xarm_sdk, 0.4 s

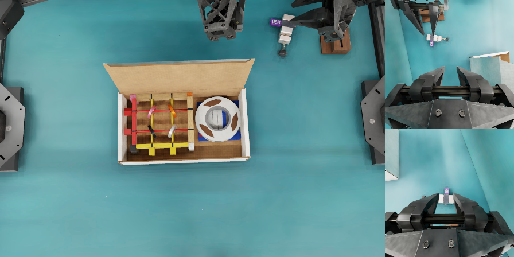R 237 -231 73, 13 75 -64, 98 -18 -1, 33. L 171 -87 166, -7 -45 -89, -99 13 1, 29. Camera -166 4 766, 21 0 -98, -2 -100 0
right.set_servo_cartesian([237.4, -230.5, 72.8, -179.1, -49.8, 78.7])
right.set_gripper_position(444)
left.set_servo_cartesian([170.9, -87.5, 165.5, 179.4, -26.8, -97.5])
left.set_gripper_position(391)

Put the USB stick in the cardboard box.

right.set_servo_cartesian([237.5, -230.4, 72.9, -179.1, -49.9, 78.7])
right.set_gripper_position(435)
left.set_servo_cartesian([201.2, -122.8, 129.2, 179.7, -31.0, -98.3])
left.set_gripper_position(397)
